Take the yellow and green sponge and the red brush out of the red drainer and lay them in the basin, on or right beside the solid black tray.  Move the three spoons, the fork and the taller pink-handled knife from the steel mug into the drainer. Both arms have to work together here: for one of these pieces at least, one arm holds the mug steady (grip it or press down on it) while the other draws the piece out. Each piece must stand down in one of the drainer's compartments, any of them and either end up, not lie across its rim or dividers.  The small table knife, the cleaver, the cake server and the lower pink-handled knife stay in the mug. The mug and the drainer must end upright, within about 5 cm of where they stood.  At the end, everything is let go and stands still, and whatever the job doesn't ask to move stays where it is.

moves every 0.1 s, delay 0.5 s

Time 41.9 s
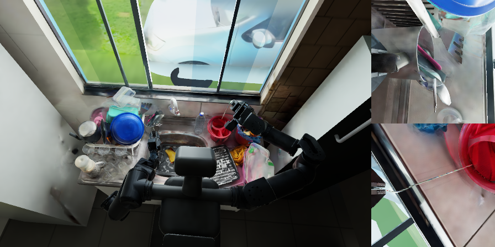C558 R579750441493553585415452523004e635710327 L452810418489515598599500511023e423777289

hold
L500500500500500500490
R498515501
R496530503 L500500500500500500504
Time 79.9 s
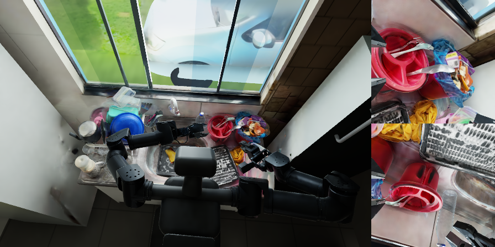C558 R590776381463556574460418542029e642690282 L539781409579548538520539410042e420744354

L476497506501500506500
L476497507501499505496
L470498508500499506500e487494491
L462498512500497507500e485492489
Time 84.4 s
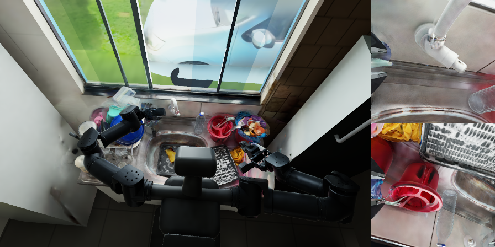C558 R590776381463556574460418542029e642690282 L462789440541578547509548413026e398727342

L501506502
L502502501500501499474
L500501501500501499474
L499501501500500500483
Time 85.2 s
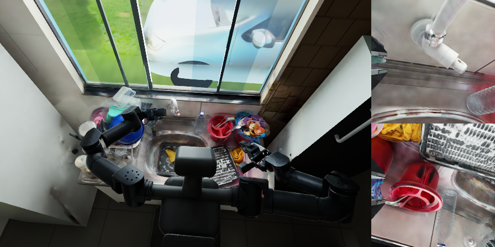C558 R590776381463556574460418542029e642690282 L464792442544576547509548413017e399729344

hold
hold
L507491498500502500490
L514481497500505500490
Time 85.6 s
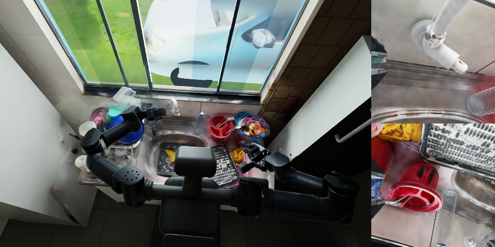C558 R590776381463556574460418542029e642690282 L464792442544576547509548413017e399729344

L519472498500506500490
L520469500501506500490
L522467499502507499490
L522466498502508498490
L521463497501509497490
L520460497501509497490
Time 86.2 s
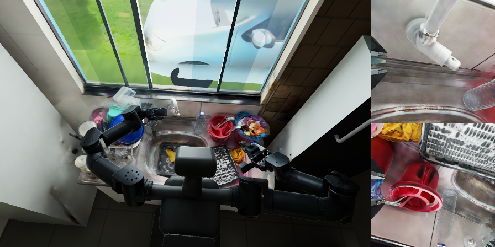C558 R590776381463556574460418542029e642690282 L466789441545577544506547412017e400728344

L511456499502504495490
L504454500502501494490
L495454501502498494490
L493453502502496493490e492496492
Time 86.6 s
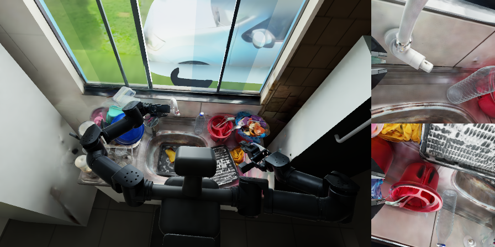C558 R590776381463556574460418542029e642690282 L474779439550577539498546411017e400725346

L495469502502497495490e495500495
L500488501
L502499499
L502497500
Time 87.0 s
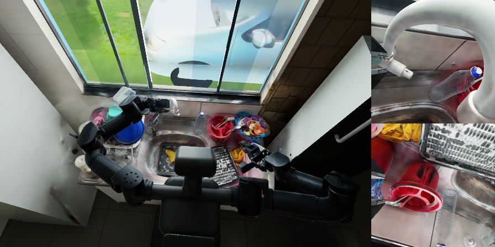C558 R590776381463556574460418542029e642690282 L477764438557573537497547412017e399722346

L502497500
L501497500
L501497500
L501498500
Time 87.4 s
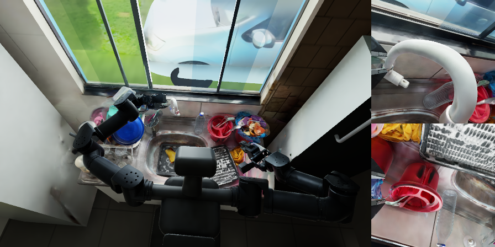C558 R590776381463556574460418542029e642690282 L475755438559570540503548412017e397721344

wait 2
L500498486501504499490
L499497470503507498490
L496500464503507498490
L500502463502508498490
L504502463501508498490
L506502464501508498490
L514501467501508498490
L521501470500509498490
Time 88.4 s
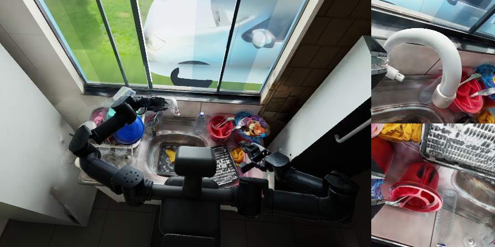C558 R590776381463556574460418542029e642690282 L476753431564567538498551414017e394720339

L525500471500509498490
L527501476499508499490
L531501478499508499490
L532501480499508499490
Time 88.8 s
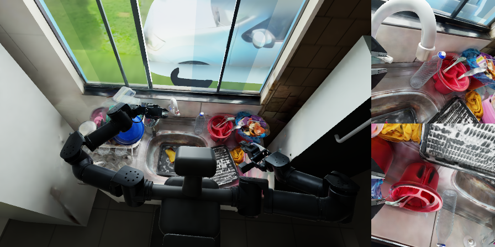C558 R590776381463556574460418542029e642690282 L478753417570564533490554416017e388719331

L533500482499507499490e511514514
L534500483499507499490e514516516
L535499482499507498490
L534500485499506498490
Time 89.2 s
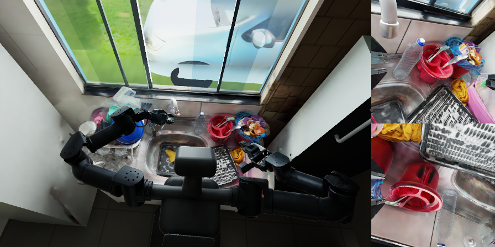C558 R590776381463556574460418542029e642690282 L489752407575562524482554418017e389720331

L536500488499505498490
L536500489500504498490
L537499491500503498490
L537500493500503498490
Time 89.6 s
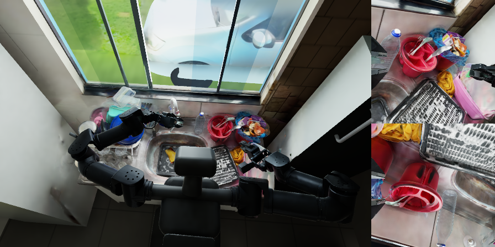C558 R590776381463556574460418542029e642690282 L502751401578561516475554420017e393724338

L537500495501502497490e526516518
L536501500501500497490e527517516
L538502501500499496490
L537502502501499496490
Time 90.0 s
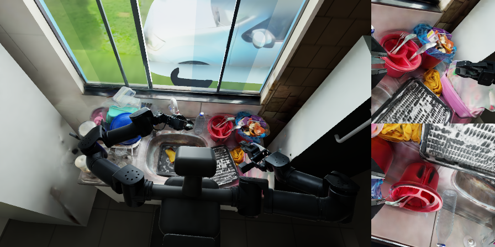C558 R590776381463556574460418542029e642690282 L516751397580558512472554421017e400728345

L536504502501498497490
L536504504500497497490
L537503504500498496490
L537502504501498496490
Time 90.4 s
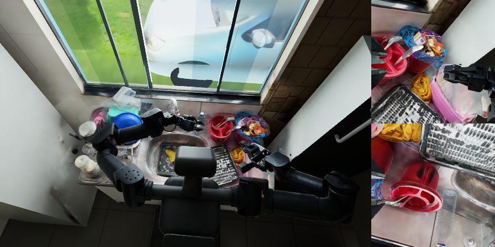C558 R590776381463556574460418542029e642690282 L529751396582556511472557422017e409733352

L536503504501497497490
L536504503501497497490
L537504504501498496490e534514504
L537504504501498496490e535513502
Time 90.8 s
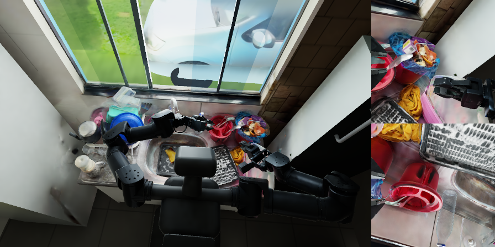C558 R590776381463556574460418542029e642690282 L546750398585550515479560423017e422737359

L534504504500498497490
L521503502
L517504502500498499490
L517502504501498498490
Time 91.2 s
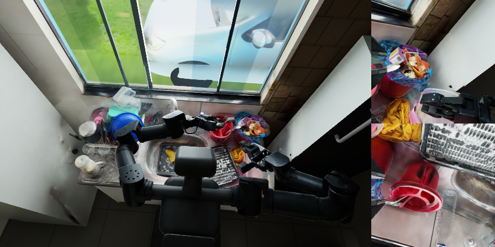C558 R590776381463556574460418542029e642690282 L560750400587544520486563424017e434741362

L518503501
L514504502500499499490
L511503502
L509503501
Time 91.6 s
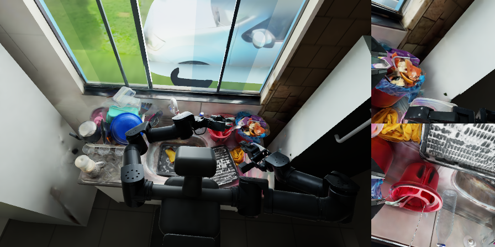C558 R590776381463556574460418542029e642690282 L572750402589540523490565424017e445744364

L508504501500499500490
L508502501
L508503501500499499490e504494503
L507503501e503494503
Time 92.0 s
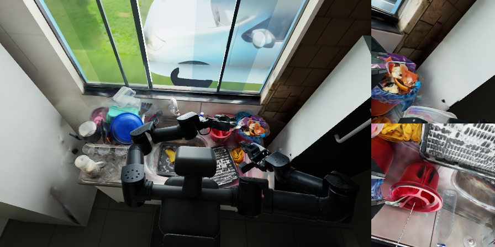C558 R590776381463556574460418542029e642690282 L578750403589538525493566425017e450744364

L503503501
L501502501
hold
hold
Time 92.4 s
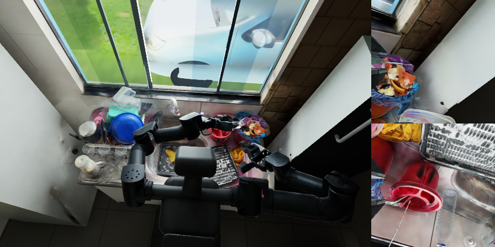C558 R590776381463556574460418542029e642690282 L581750404589537525494566425017e453744364

hold
hold
hold
hold
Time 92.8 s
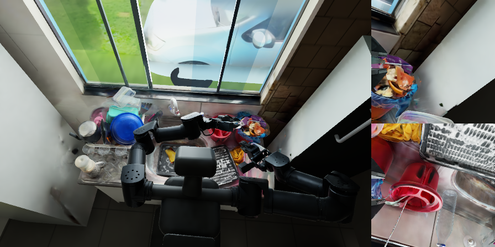C558 R590776381463556574460418542029e642690282 L582751404590536526495566425017e453743365

hold
L499515501
L498530503
L496532503
L496533504
L497534504
L495533503
L496528502
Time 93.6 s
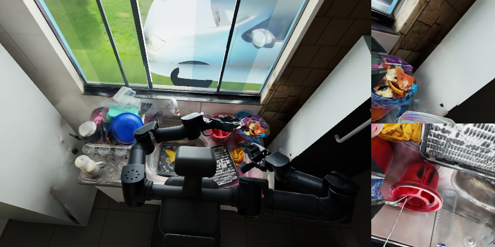C558 R590776381463556574460418542029e642690282 L582753404590536526495567426017e453744364

L498524503
L497524503
L498519501
L499515500
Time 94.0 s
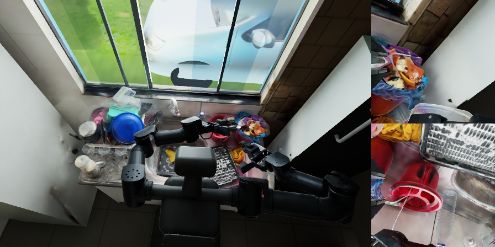C558 R590776381463556574460418542029e642690282 L582764406590536526495567426017e452748362

L499513500
L499511500e500498501
L499510500e500498502
L499508502
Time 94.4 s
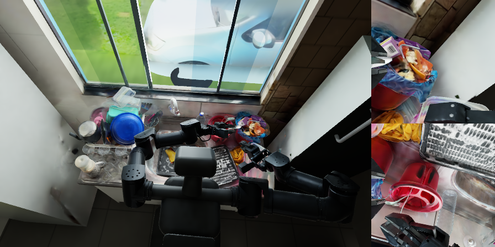C558 R590776381463556574460418542029e642690282 L580774407589536526495566425017e452751360

L498508502
L499507501
L500505500500500500520
L500503499500500500520
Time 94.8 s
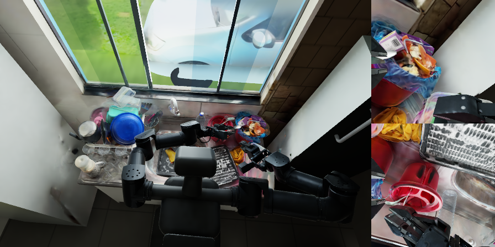C558 R590776381463556574460418542029e642690282 L580779407590536526495566425017e452752360

L500502499500500500517
L500502499499500500506
hold
hold
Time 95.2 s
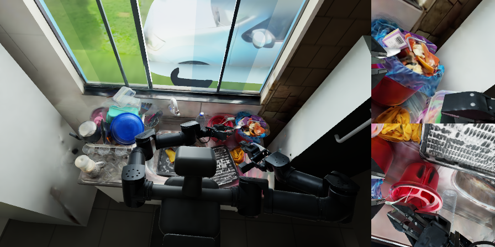C558 R590776381463556574460418542029e642690282 L580781408589536526495566425017e452751360

hold
hold
hold
hold
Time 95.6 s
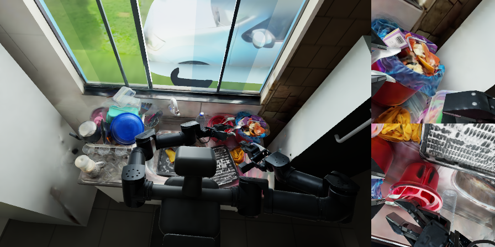C558 R590776381463556574460418542029e642690282 L580781408589536526495566425035e452751360

hold
L487493497
L474486494
L473484494
L472488496499498502500
L467492497498497503500
L466492500498497503500
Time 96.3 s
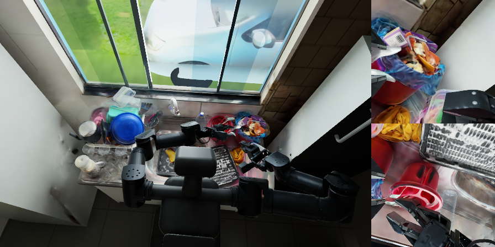C558 R590776381463556574460418542029e642690282 L579781407589537526495566425036e451752360

L466495502497496504500
L465498503496495505500
L463499504496494505500
L477498503498497503500e485500494
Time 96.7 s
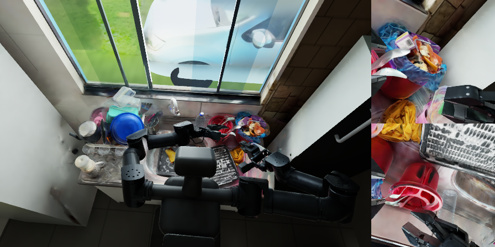C558 R590776381463556574460418542029e642690282 L568777405588539527495564423036e441750359

L478498502498497503500e486500493
L470501501495495504500
L462501503495494505500
L477499503498497503500
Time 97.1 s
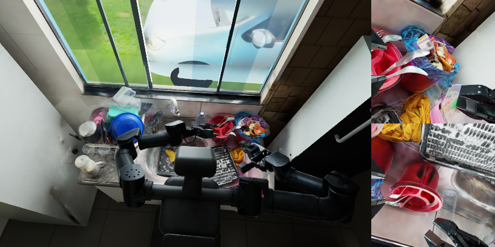C558 R590776381463556574460418542029e642690282 L554777405584546530496559419036e430748357

L478499503498497503500
L470500503496495504500
L462500506496493505500
L478499504498496503500
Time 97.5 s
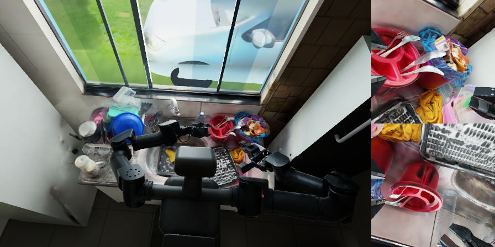C558 R590776381463556574460418542029e642690282 L542777406579553532498554416036e423747354

L479499504498496503500
L471500505496494504500
L462499509496492504500
L478498506498496502500e490499492
